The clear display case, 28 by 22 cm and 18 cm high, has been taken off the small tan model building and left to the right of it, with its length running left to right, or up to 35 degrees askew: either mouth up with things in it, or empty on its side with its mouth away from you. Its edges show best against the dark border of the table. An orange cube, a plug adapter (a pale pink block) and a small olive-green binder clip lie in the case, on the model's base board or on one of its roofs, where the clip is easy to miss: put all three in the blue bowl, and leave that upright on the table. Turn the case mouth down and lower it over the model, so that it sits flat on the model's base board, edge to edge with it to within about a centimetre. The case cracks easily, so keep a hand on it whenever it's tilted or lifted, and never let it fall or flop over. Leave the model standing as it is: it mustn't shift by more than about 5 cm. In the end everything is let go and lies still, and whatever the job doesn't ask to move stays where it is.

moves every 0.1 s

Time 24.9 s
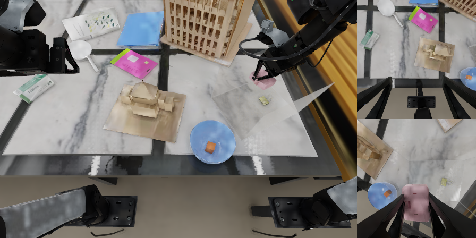C559 R560590340472594520587516546044 L428566319499589546600499504098

R472459467503500501500
R472469464504501502500
R476474463505502502500
R485482469503502502500
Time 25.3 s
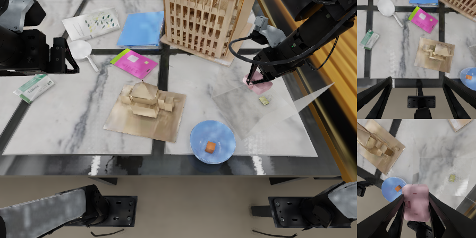C559 R549582328472594519586516548044 L428566319499589546600499504098

R485488469
R483491467501501501500
R478490461501499501500
R484488471
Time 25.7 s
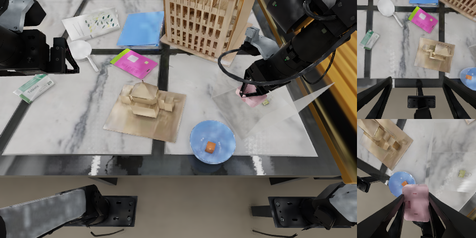C559 R542582318472594517585517549044 L428566319499589546600499504098

R486492471503501502500
R485498469502501502500
R480501463
R486497473502501502500
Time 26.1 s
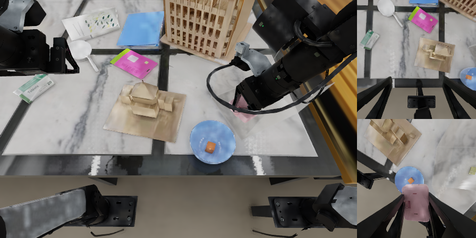C559 R537584309472595516584517551044 L428566319499589546600499504098

R489505477502503502500
R490513479503504503500
R488521474502504502500
R493513480501504502500
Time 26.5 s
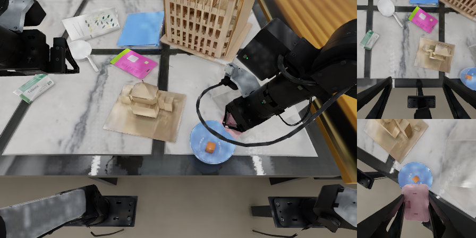C559 R531591302471594516584517551044 L428566319499589546600499504098

R495515484501505502500
R494520486503506503500
R493527483502506503500
R497519486501505502500
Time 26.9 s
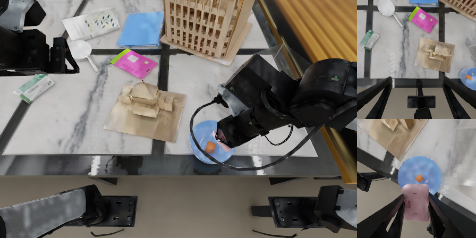C559 R528602296471594517586518547044 L428566319499589546600499504098

R494518495501504501500
R487520502502503502500
R485523504502502501500
R490530502
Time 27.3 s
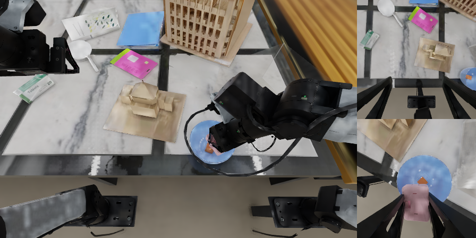C559 R524610297469593519587520545044 L428566319499589546600499504098

R494528502
R495523502
R497517501
R498513501500500498500
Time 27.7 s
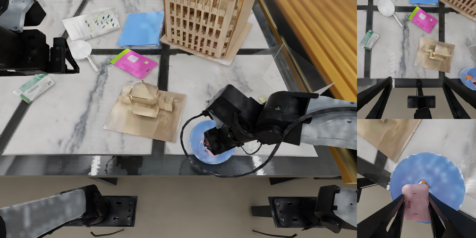C559 R523617298470594519588519544044 L428566319499589546600499504098

R499511501
R499510501
R500509501501501500500
R500508502
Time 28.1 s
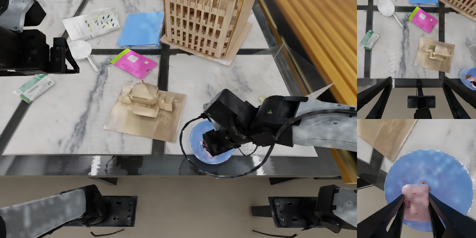C559 R522621298471594518588519544044 L428566319499589546600499504098

R500508502
R501508502
R501506502
R501503502
